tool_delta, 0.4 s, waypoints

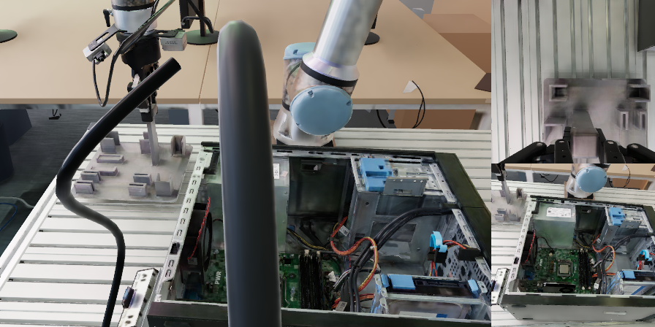R -200 409 772, 0 100 0, -7 0 -100, 31. Camera 567, 0 57 82, 100 0 0

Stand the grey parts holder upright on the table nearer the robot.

R501498505500500500469
